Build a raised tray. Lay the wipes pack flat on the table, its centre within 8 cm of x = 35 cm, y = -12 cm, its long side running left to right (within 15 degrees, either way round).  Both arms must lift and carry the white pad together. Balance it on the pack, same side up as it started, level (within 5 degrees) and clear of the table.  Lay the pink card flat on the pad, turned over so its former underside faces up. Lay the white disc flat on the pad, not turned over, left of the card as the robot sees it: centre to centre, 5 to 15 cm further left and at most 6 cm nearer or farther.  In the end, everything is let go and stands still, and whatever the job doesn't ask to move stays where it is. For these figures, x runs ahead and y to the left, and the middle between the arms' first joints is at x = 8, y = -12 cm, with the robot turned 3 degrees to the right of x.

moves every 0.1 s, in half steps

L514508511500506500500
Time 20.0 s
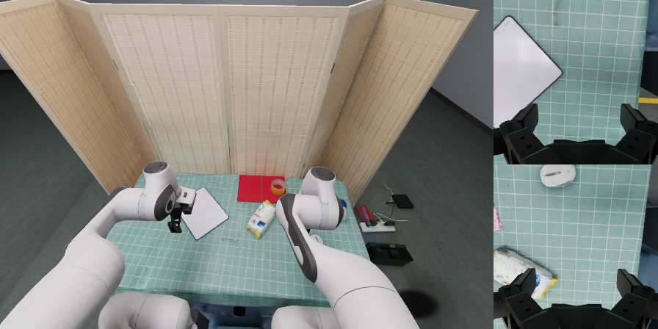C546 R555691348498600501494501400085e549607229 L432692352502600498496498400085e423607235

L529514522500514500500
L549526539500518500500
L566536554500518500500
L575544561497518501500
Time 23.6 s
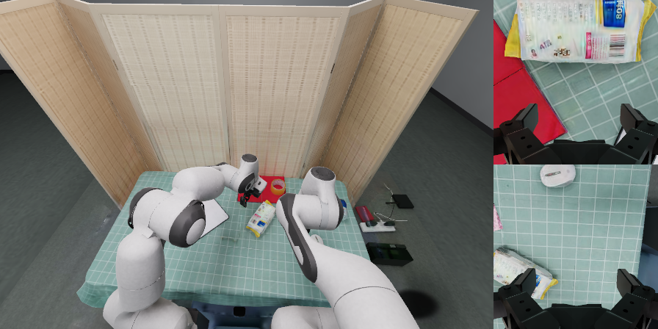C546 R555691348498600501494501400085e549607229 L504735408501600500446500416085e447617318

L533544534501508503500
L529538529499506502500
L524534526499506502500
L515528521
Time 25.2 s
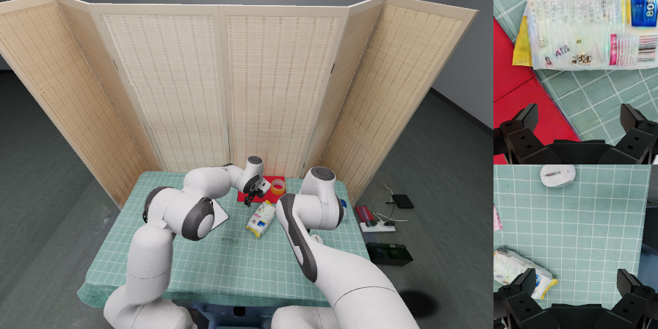C546 R555691348498600501494501400085e549607229 L510743413500600499443500418085e451625326

L502506504
hold
hold
L498496499
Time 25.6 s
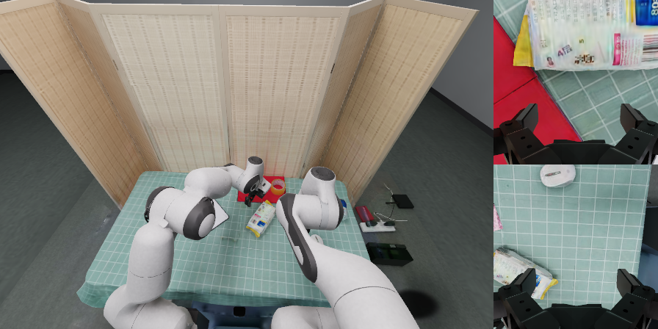C546 R555691348498600501494501400085e549607229 L510744414500600500443500418085e451626326

L498496496
L498498496
L498498496
L498498496
L498498496
L498498496
L498498496
L498498496
L498498496
L498498496
L498498496
L498498496
L498498496
L499512495
L501526494
L505554491
L510580495
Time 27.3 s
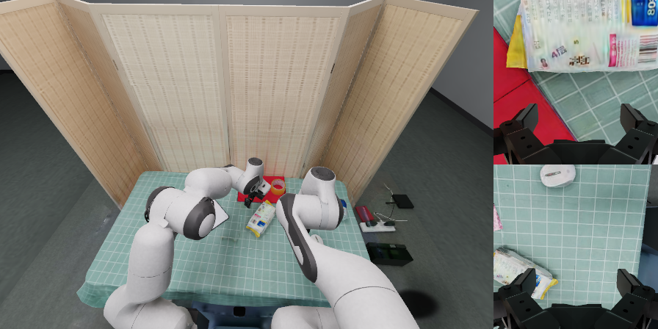C546 R555691348498600501494501400085e549607229 L509747412499600498443498418085e452626327

L513574501
L520580502
L524580503
L531568502507504497500
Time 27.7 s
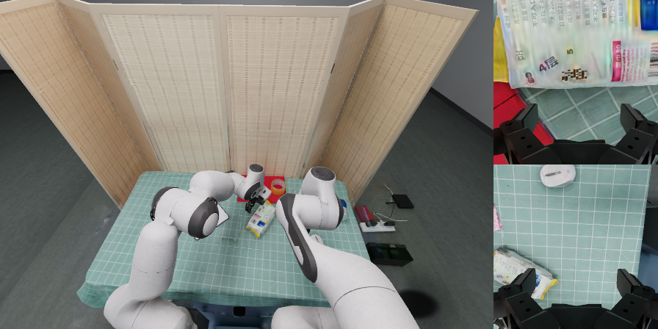C546 R555691348498600501494501400085e549607229 L511756409499600497442497419085e453630329

L538556502507510497500
L543538507505524499500
L545524511505536499500
L548514517505546496500
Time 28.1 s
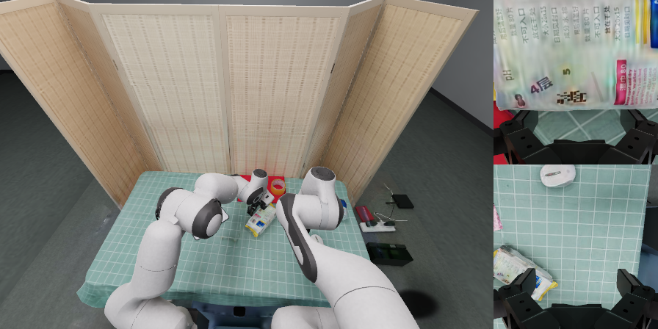C546 R555691348498600501494501400085e549607229 L515761408498600499433498426085e456633331

L551512519503550495500
L550514518502552497500
L549516515500554496500
L547516512499554497500
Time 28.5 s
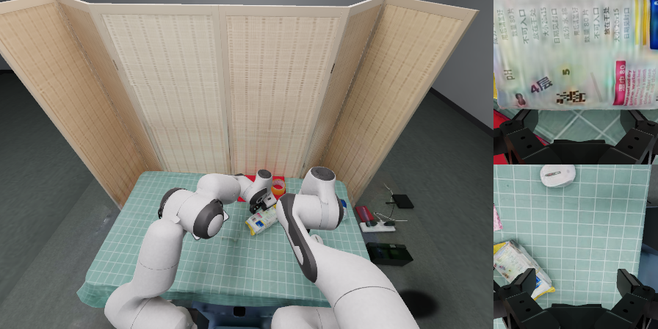C546 R555691348498600501494501400085e549607229 L521760408499600501416500446085e457635331

L545516506497554498500
L545516503497554498500
L544516501497554498500
L542516497497556498500
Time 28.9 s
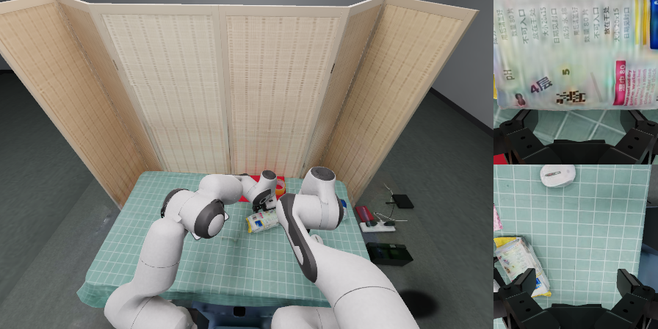C546 R555691348498600501494501400085e549607229 L527761407500600501404500471085e458637332

L539516493498556499500
L537514489498554499500
L534514486496554500500
L532514482496554500500
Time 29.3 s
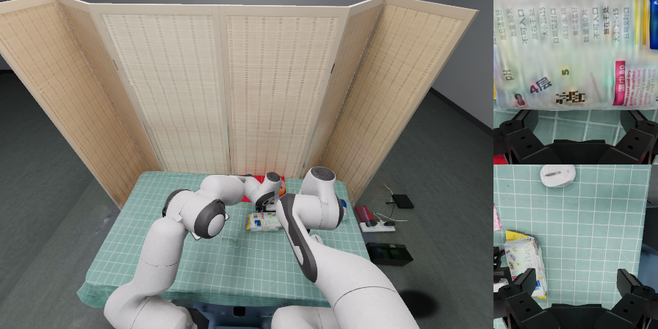C546 R555691348498600501494501400085e549607229 L532761404499600501400500499085e458637333

L530514481496554500500
L525516478496554500500
L519516472496556500500
L509516461496556500500
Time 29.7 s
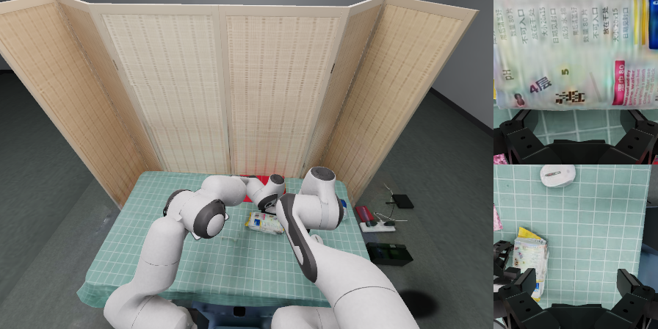C546 R555691348498600501494501400085e549607229 L536761400499600501404499527085e458638333

L501516452496556500500
L483514439497554498500
L468510429498552499500
L448506424499544497500
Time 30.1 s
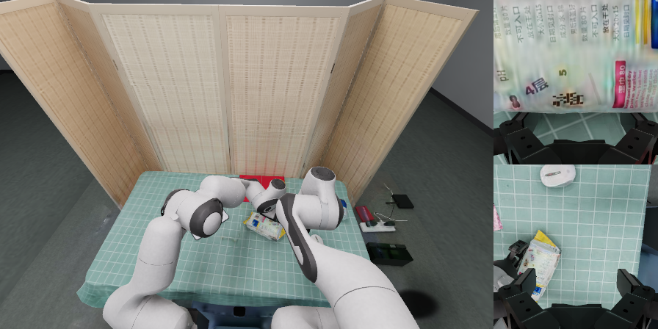C546 R555691348498600501494501400085e549607229 L535762392499600500414499551085e456636332

L431502421499538497500
L441498439499526497500
L432496443501516498500
L428494445502510497500
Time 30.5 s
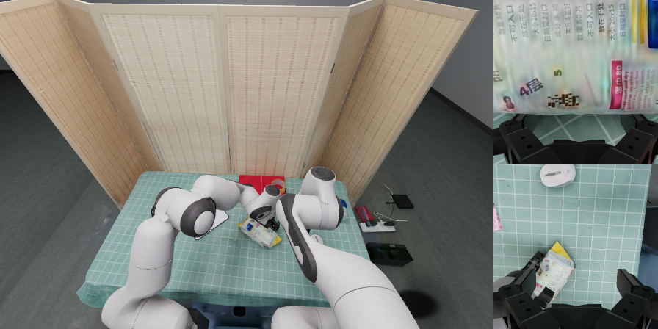C546 R555691348498600501494501400085e549607229 L527763383499600499421500561085e451630330

L440494457502506497500
L429494455502496497500
L422494455502486497500
L436494464502486497500
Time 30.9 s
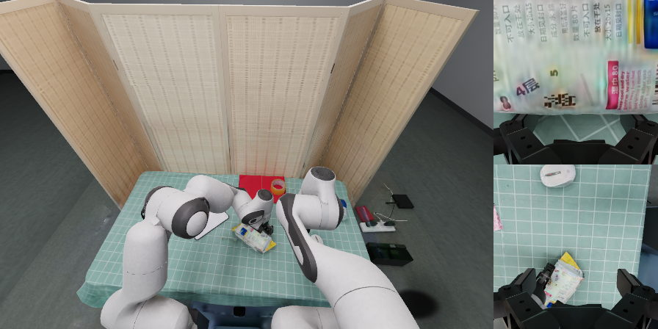C546 R555691348498600501494501400085e549607229 L518763377499600499420500561085e447624326

L429494462502474497500
L428494461502464497500
L444494469502468497500
L443494470502462497500
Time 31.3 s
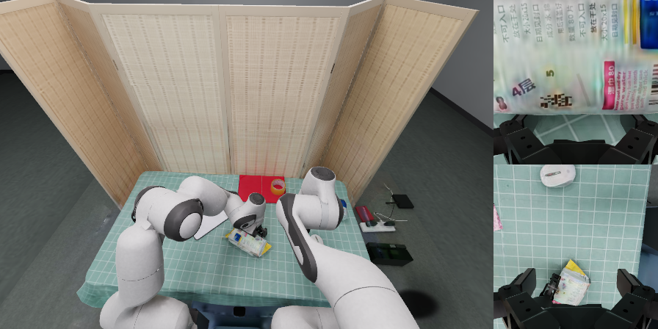C546 R555691348498600501494501400085e549607229 L509763373498600499413499550085e444620322

L445492474502456497500
L457492479502462497500
L458494480500460496500
L464494483500460496500
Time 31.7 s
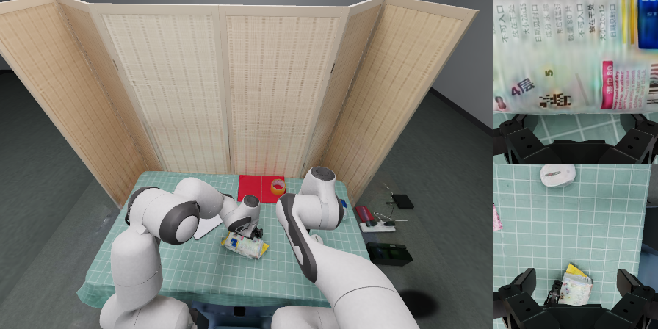C546 R555691348498600501494501400085e549607229 L503763369498600499406498534085e443617319

L467494485500462496500
L471494487502464497500
L474494489502466497500
L477496488503468495500
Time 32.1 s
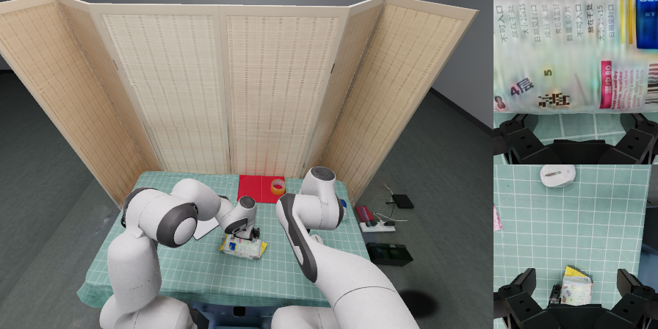C546 R555691348498600501494501400085e549607229 L499763368498600499402498521085e442615317

L480496490503470495500
L486496492503478495500
L488496493502478497500
L488496493502478497500
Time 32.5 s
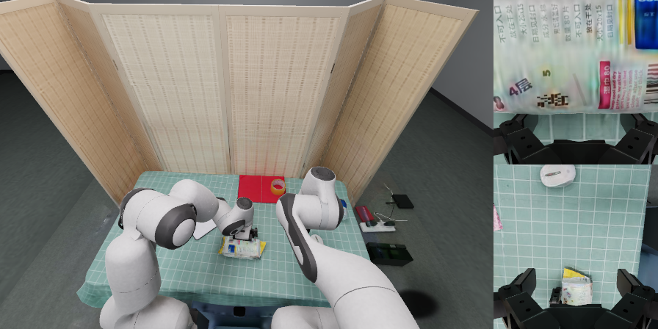C546 R555691348498600501494501400085e549607229 L496763367498600499400498510085e442614316

L491496495502482497500
L496496495502486497500
L499496497502490497500
L501496498502492497500
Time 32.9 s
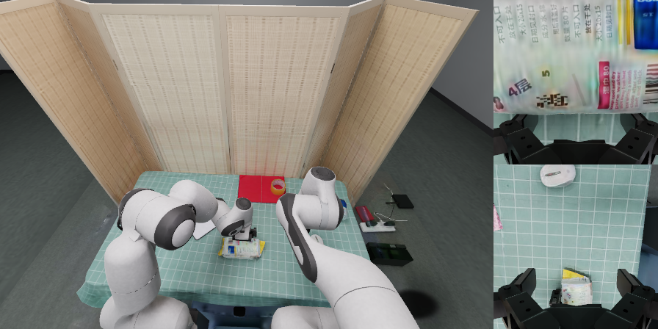C546 R555691348498600501494501400085e549607229 L495763366498600499400498506085e442613315

L503496499500494496500
L503496499500494496500
L503496499502496497500
L503496499
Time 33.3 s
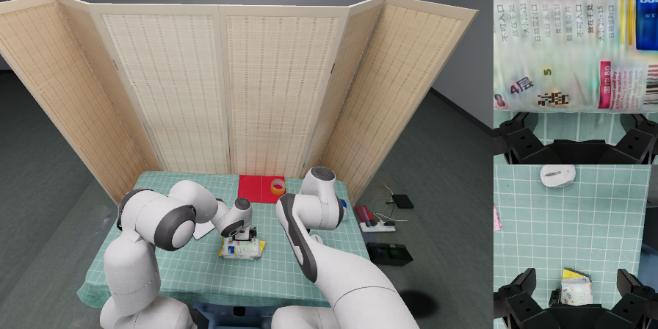C546 R555691348498600501494501400085e549607229 L495762366499600499400499503085e442613314

hold
hold
hold
hold
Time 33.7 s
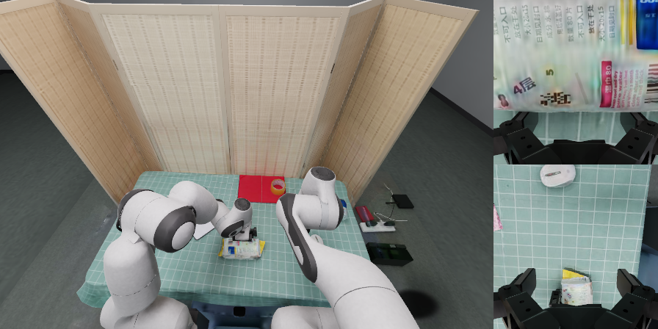C546 R555691348498600501494501400085e549607229 L495762366500600500400500503085e442613314

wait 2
L493490512500486500500
L485476521500470500500
R489504507 L462466536500462500500
R478508513 L442460547500462500500
